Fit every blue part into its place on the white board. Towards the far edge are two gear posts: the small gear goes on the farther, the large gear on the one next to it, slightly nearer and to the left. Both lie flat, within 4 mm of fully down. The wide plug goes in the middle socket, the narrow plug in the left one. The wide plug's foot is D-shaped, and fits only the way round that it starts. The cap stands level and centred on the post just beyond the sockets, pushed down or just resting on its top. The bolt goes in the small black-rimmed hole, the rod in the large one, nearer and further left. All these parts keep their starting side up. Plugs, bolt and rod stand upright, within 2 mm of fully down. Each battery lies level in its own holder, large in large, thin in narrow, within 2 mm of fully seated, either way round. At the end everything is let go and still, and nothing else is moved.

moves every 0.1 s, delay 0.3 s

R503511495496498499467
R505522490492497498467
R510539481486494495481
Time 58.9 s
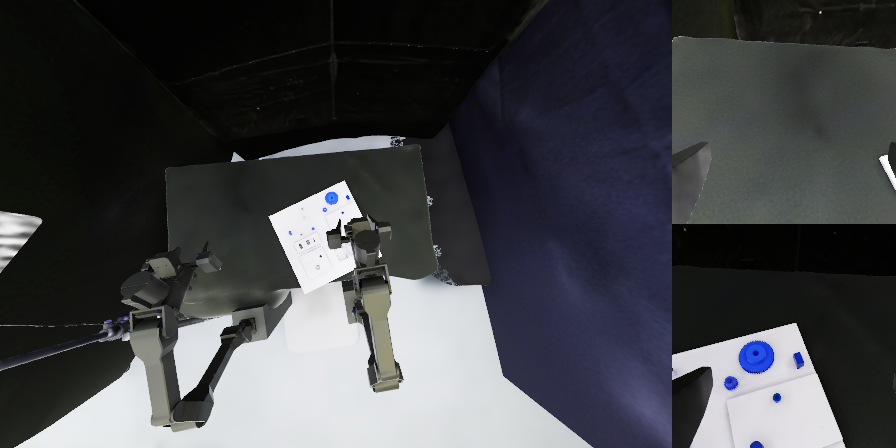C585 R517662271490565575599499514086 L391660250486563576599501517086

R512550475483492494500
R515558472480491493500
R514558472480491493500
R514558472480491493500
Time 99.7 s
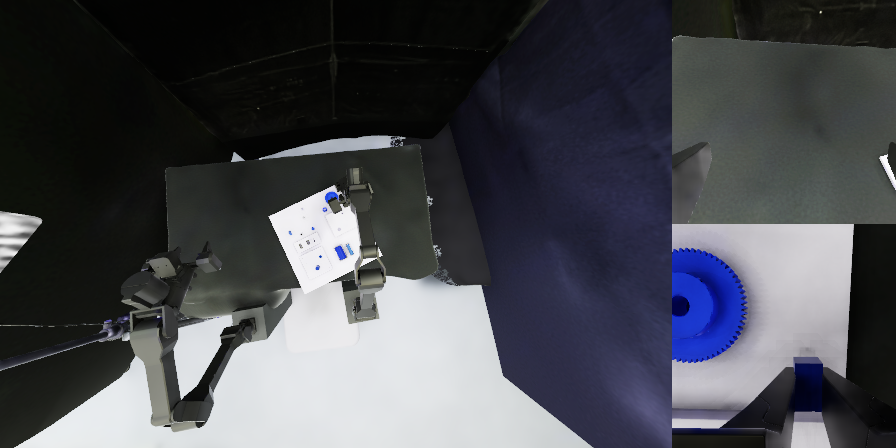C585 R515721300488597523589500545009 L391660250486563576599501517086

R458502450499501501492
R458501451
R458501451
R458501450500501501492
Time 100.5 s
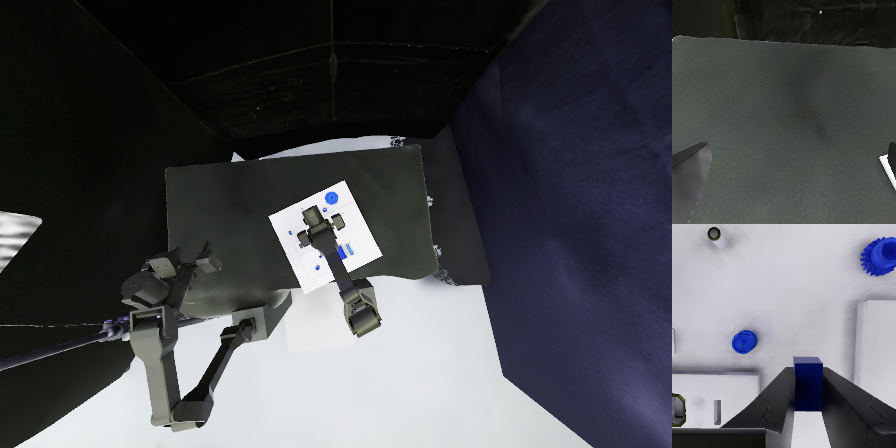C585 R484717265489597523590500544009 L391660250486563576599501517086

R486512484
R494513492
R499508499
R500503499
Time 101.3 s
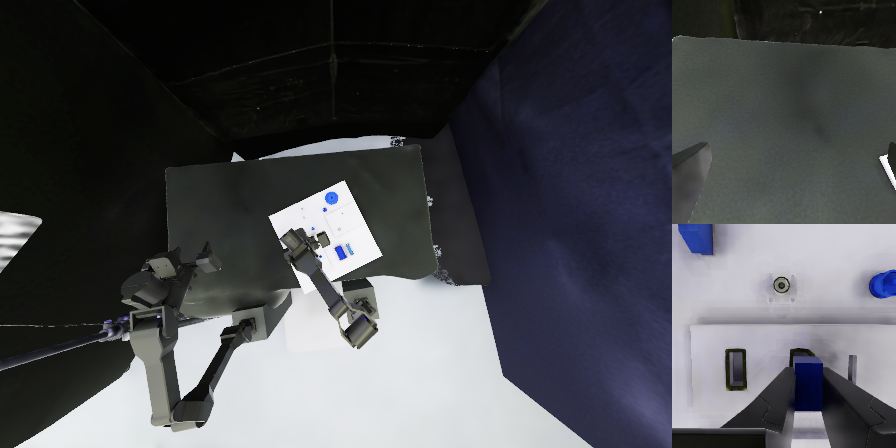C585 R471722251489597523590500543009 L391660250486563576599501517086

R500503501
R500504501
R500505500
R500504499
R500504499
R500505500
R501504500
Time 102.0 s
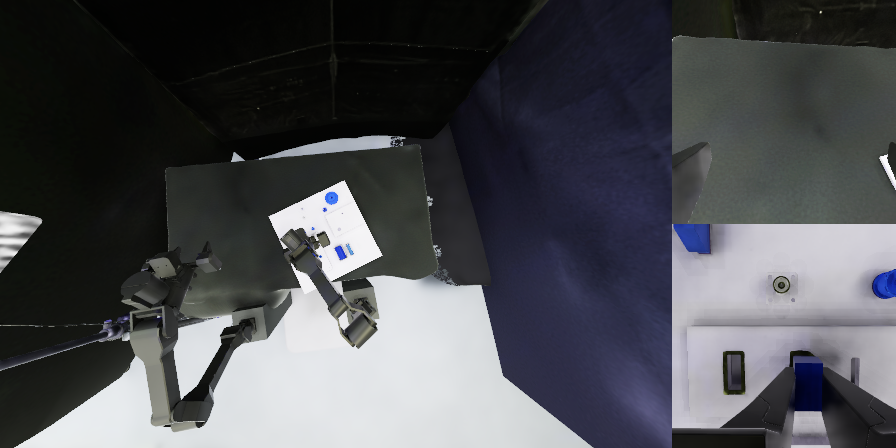C585 R471723251489597524590500543009 L391660250486563576599501517086

R501503500
R500504500
R500504500
hold
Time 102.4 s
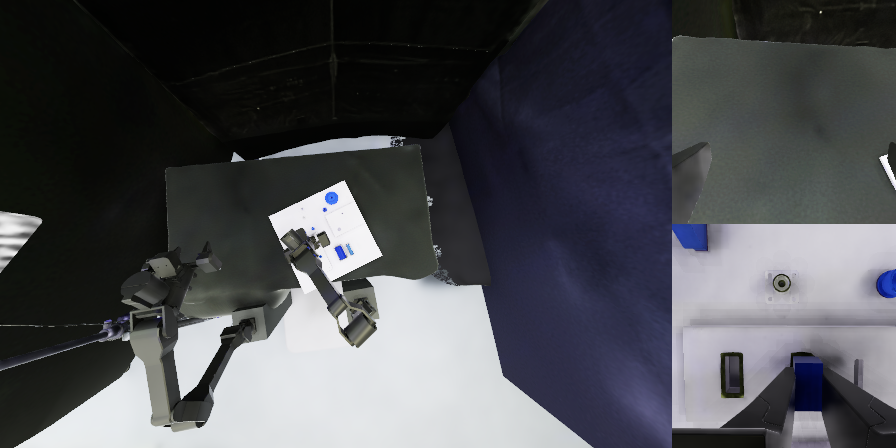C585 R471725251489597524590500543009 L391660250486563576599501517086

hold
hold
hold
R501500500500500500515
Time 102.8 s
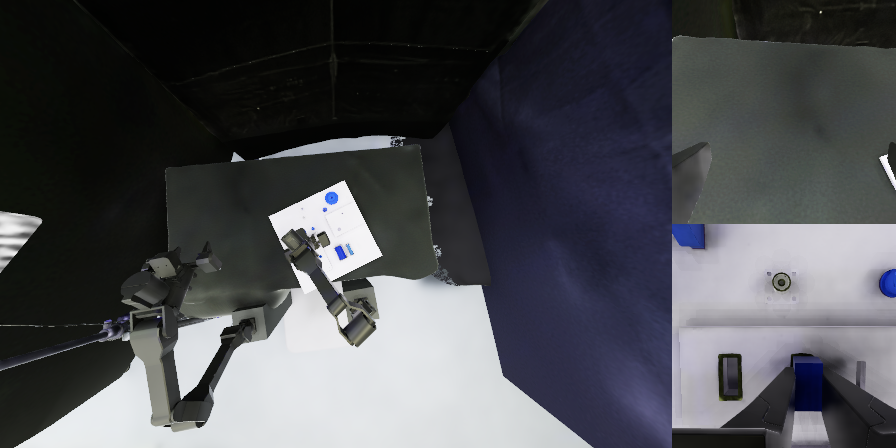C585 R471725251489597524590500543009 L391660250486563576599501517086

R500500499499500500515
R500500500499500500514
hold
hold
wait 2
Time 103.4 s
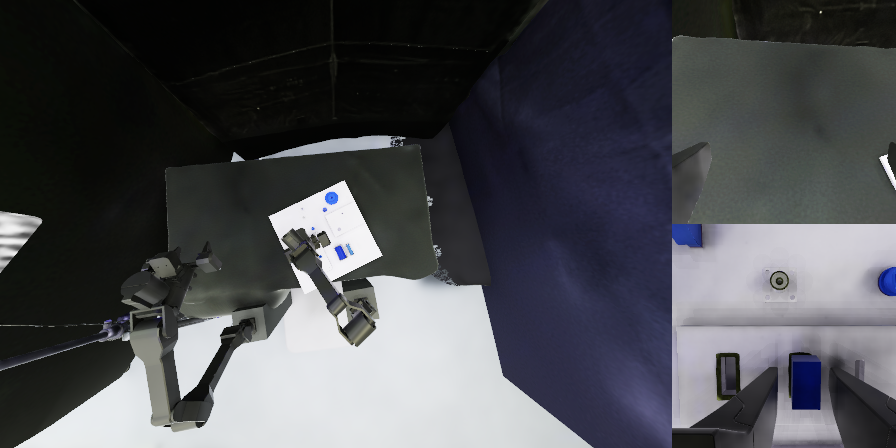C585 R472726251490597523590500543023 L391660250486563576599501517086

hold
R500491499
R500482500
R496479502501500500507
R491479504501500500507
R476481509
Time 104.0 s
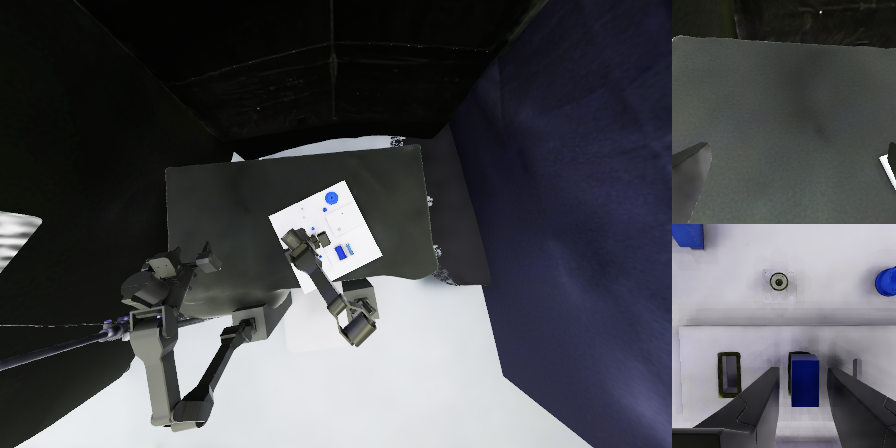C585 R472724251490597523590500543022 L391660250486563576599501517086

R463484514
R461490516
R466496515
R479504511
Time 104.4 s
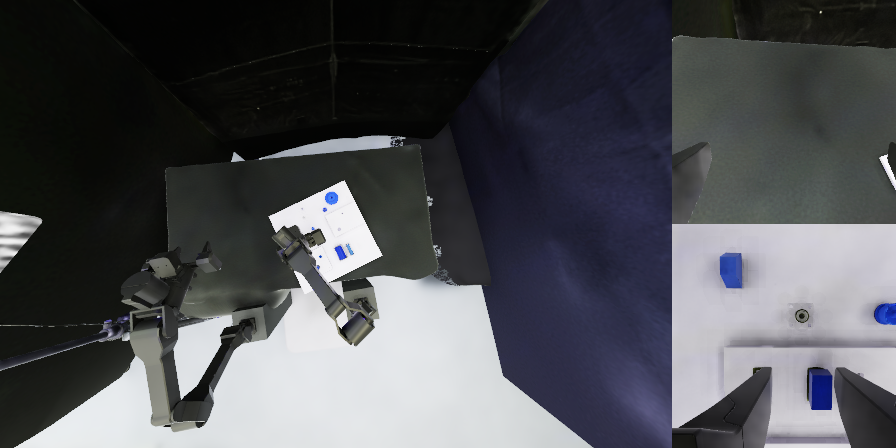C585 R465716254489597523590500543029 L391660250486563576599501517086

R489510507
R496508503
R499502501
hold
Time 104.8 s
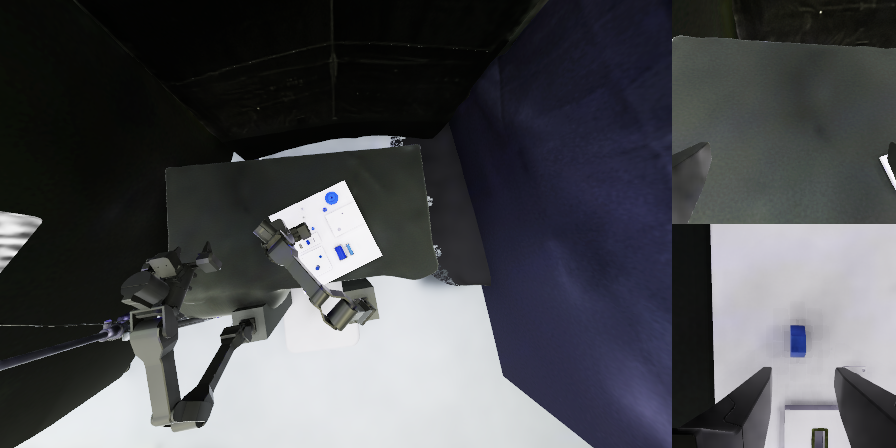C585 R453716259490597523590499543029 L391660250486563576599501517086

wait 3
R499507502500501500500
R498514504
R498517504
R498515504
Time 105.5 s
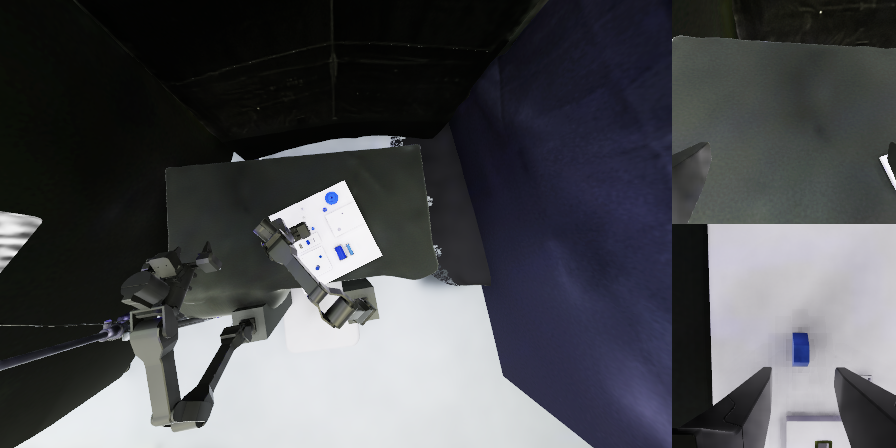C585 R452717260490597523590499543029 L391660250486563576599501517086

R498513503
R499512503
R499506502499501500471
R500503500499500500471
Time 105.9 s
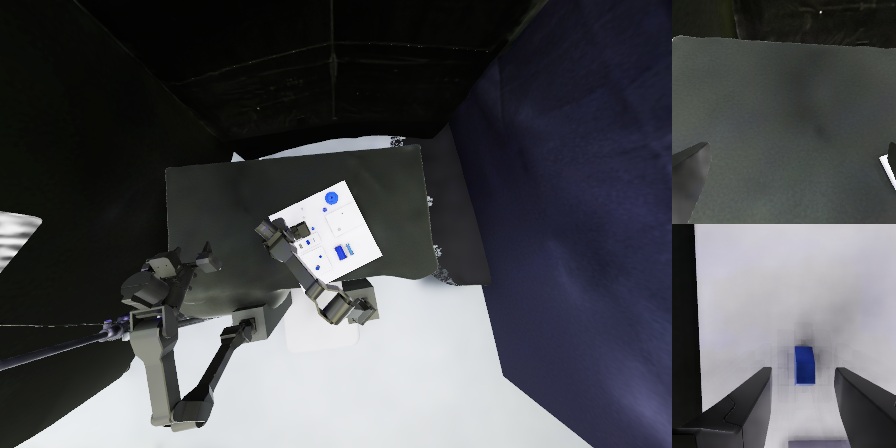C585 R452723261490597524591499542029 L391660250486563576599501517086

R500500500500500500486
R500500500500500500494
R500500500500500500494
R500500500500500500494
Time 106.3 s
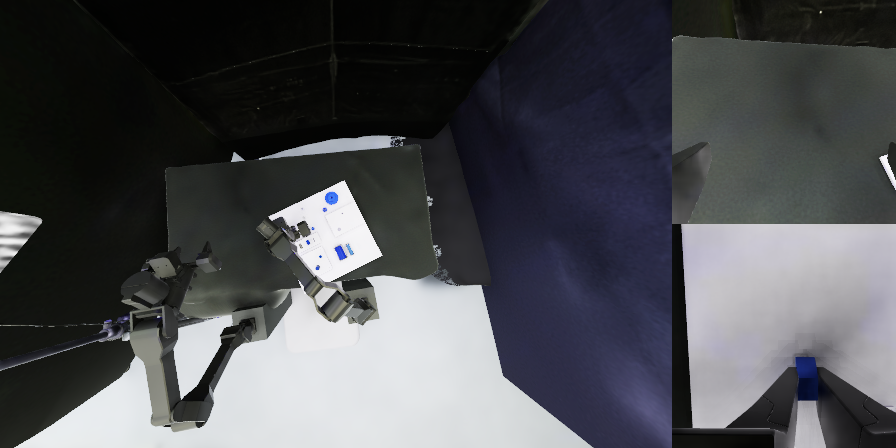C585 R452725262490597523591499542007 L391660250486563576599501517086

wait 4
R502491498
R504482496
R513482484
R521487473
R526499467500499499494
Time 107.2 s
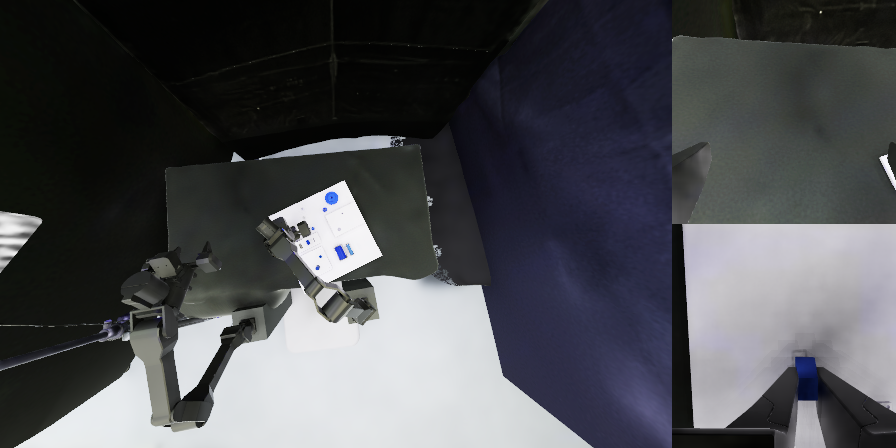C585 R452723261491597523591499542006 L391660250486563576599501517086

R525504469
R516510480
R508511491
R503507498
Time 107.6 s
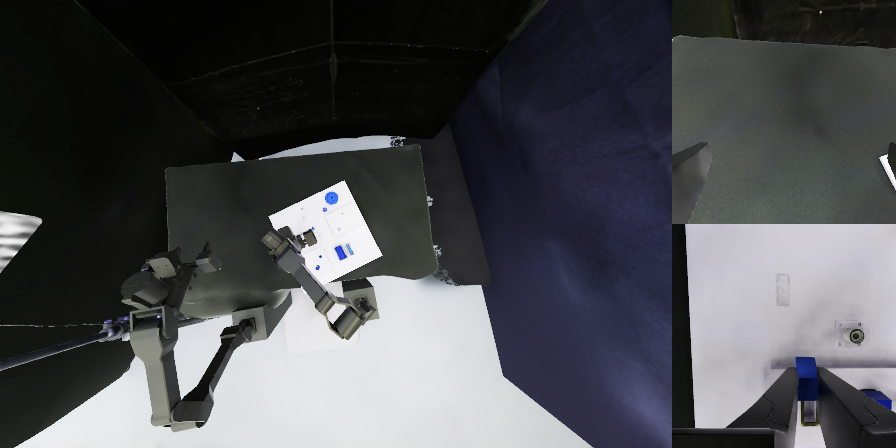C585 R460719251490597523591499542006 L391660250486563576599501517086

R501502500
hold
hold
hold
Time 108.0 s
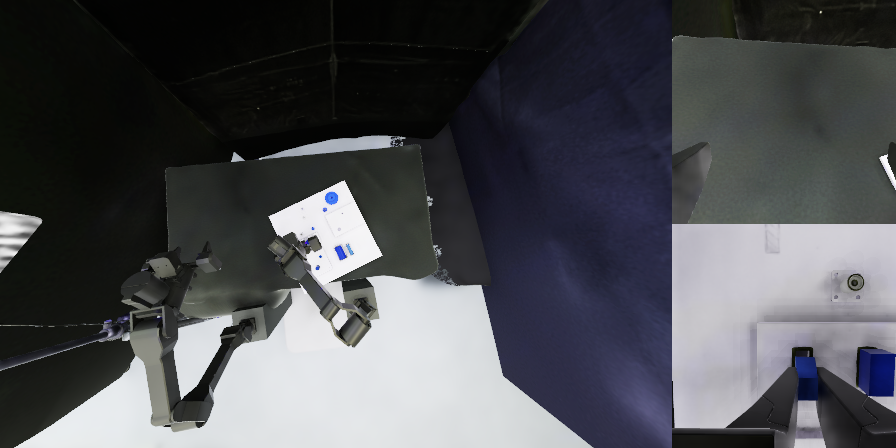C585 R463722247490597523590499543006 L391660250486563576599501517086

hold
R500502500
R500505500
R500503499
R500503500
R500504500
R500503500
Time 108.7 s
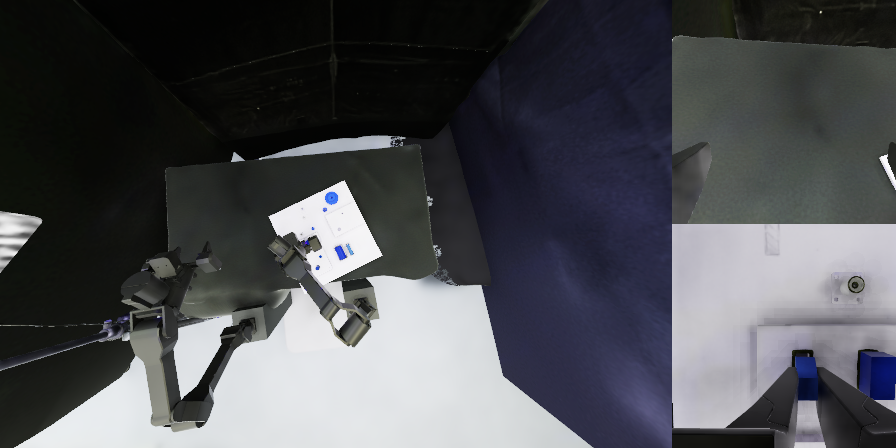C585 R463723247490597523590499543006 L391660250486563576599501517086

R501503499
R500504500
R500503500
R500504500
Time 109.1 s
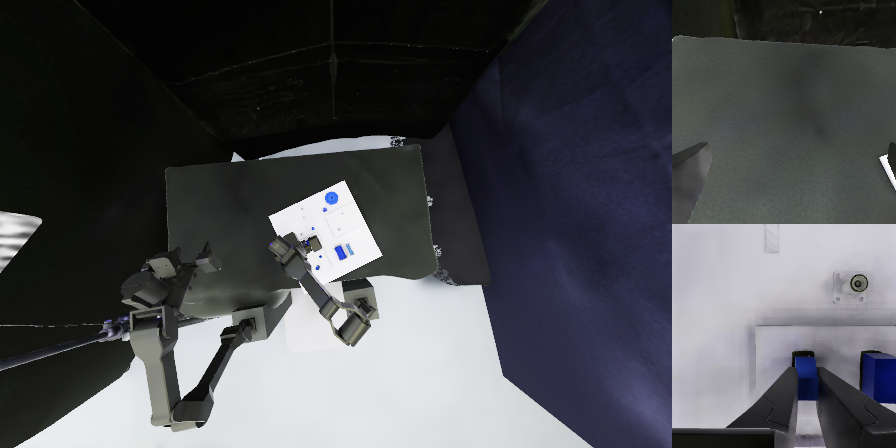C585 R463724247490597524590499543006 L391660250486563576599501517086

R501504500
R501504499
R500501499
hold
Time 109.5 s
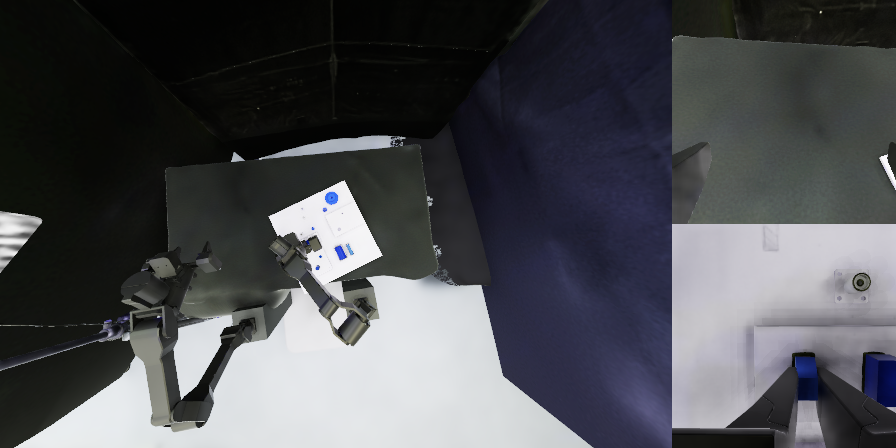C585 R463725247490597524590499543006 L391660250486563576599501517086

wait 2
R500501500499499500515
R500500500499499500515
R500500500500500500514
hold
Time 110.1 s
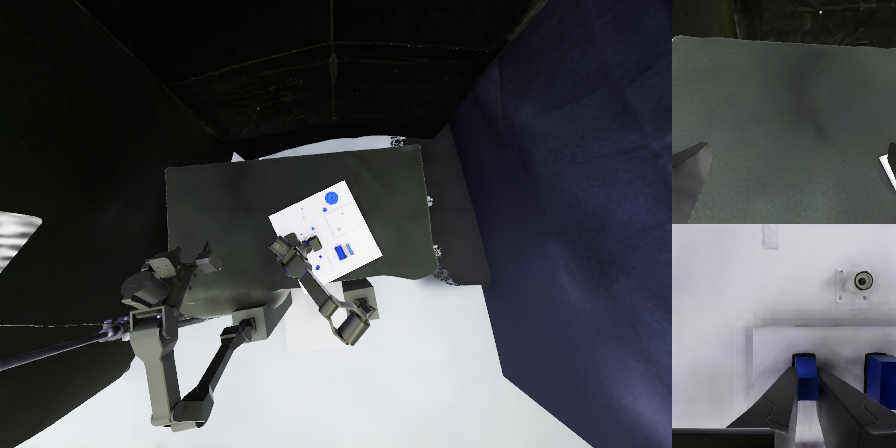C585 R463726247490597524590499543007 L391660250486563576599501517086

hold
hold
hold
hold
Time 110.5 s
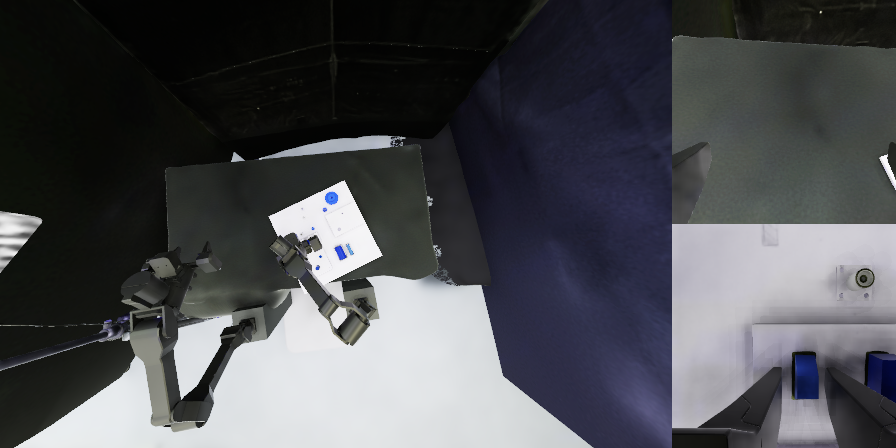C585 R463726247490597523590499543020 L391660250486563576599501517086

R500490500
R500481500
R502478504
R506482507
R517487521505502502515
R527490533509503504515
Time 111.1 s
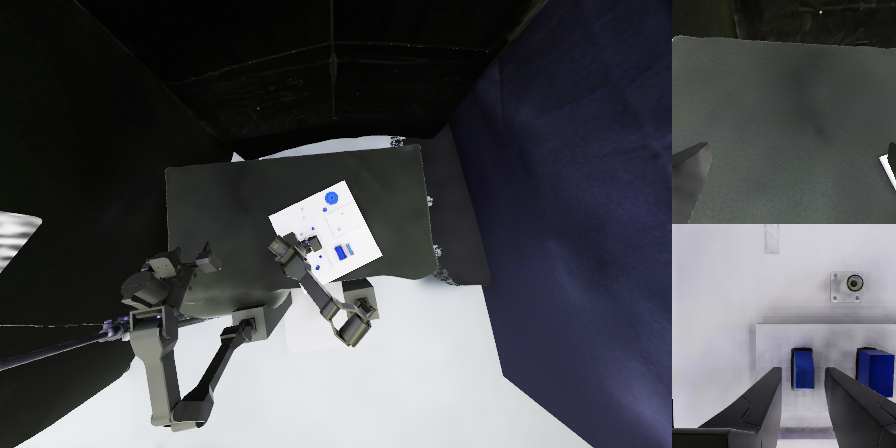C585 R463722247490597523590499543020 L391660250486563576599501517086

R535493543511503505507
R538494547511503504500
R538495548511503504500
R537495547512503505500
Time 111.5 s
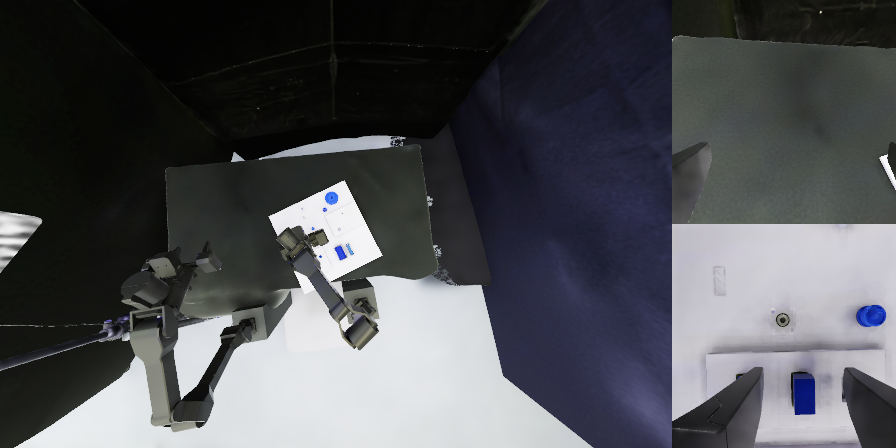C585 R471716257488594531592499540036 L391660250486563576599501517086

R531499541510503504500
R525502536507502503500
R513507524503501501500
R506509515
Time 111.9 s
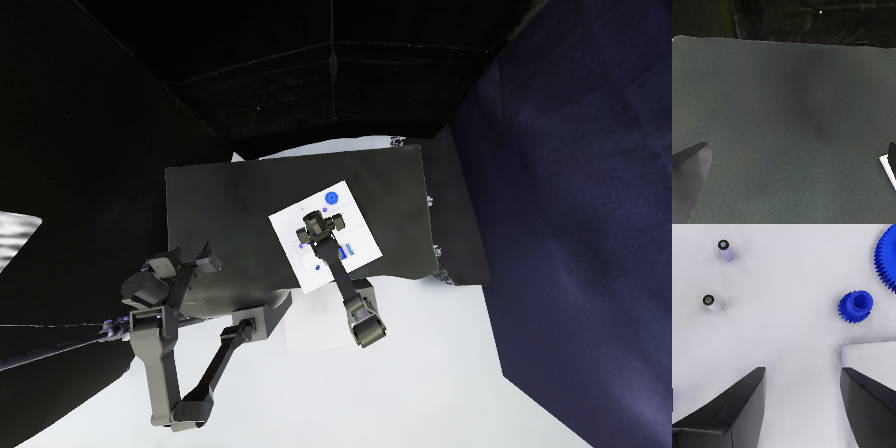C585 R487715275484588545593499536035 L391660250486563576599501517086

R500506506
R500502502
hold
hold
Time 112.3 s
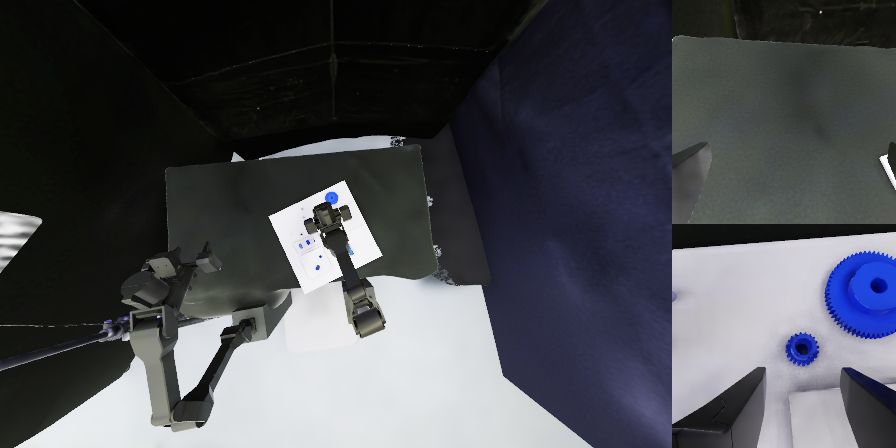C585 R492718283483585549594499534035 L391660250486563576599501517086

hold
R499506504
R497512508
R496514509
R496513508
R496510507
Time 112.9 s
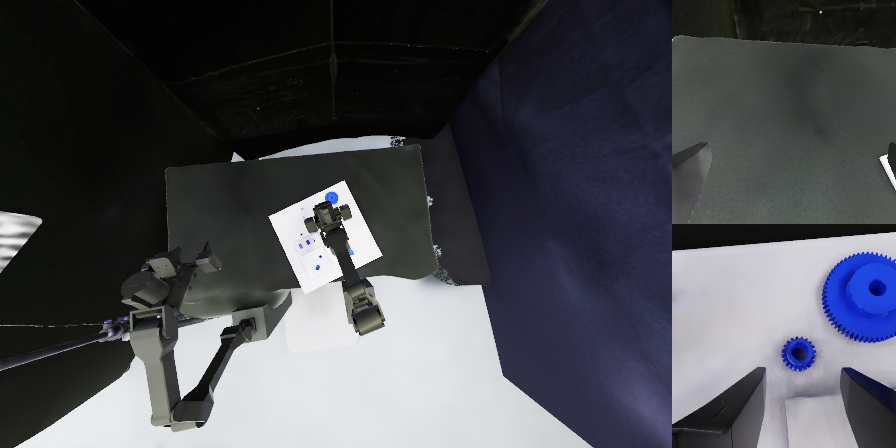C585 R491719285483585549594499534035 L391660250486563576599501517086

R497509506501499501500
R498505504501499500466
R500502501500500500466
R500501500500500500480
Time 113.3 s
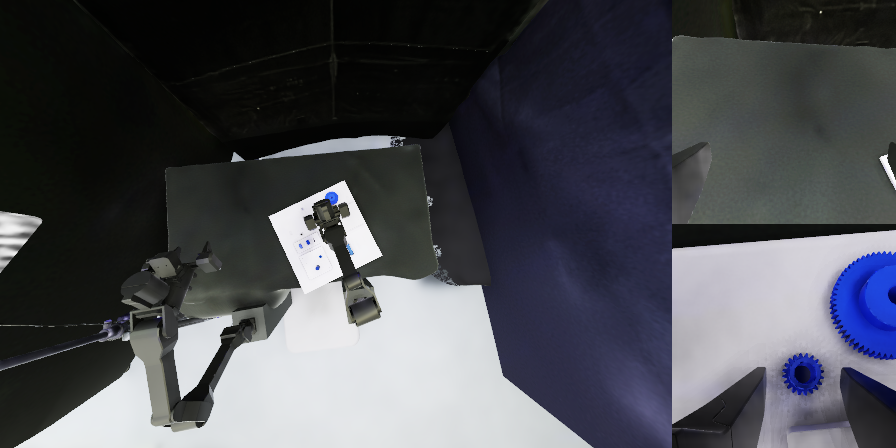C585 R490724287483585549594499534035 L391660250486563576599501517086

R500500500500500500490
R500500500500500500490
R500500500500500500490
hold
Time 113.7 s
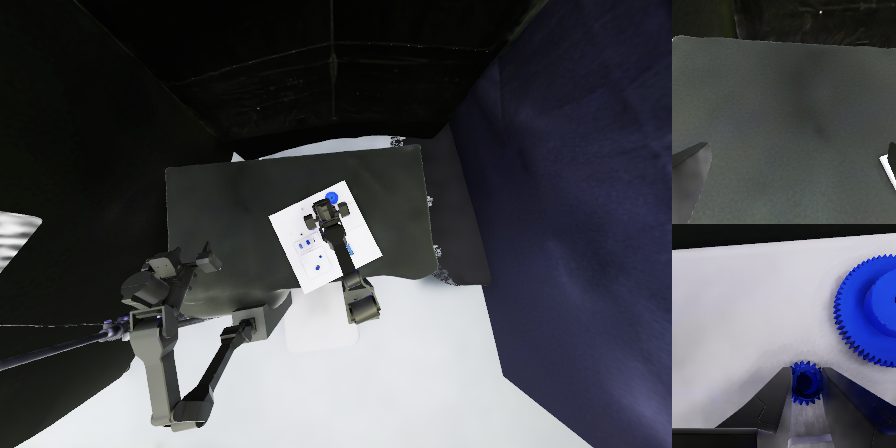C585 R490725288482585549594500535012 L391660250486563576599501517086

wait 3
R499490500
R498480500
R487476499500498500490
R475478499500496500490
R460486499500491500490
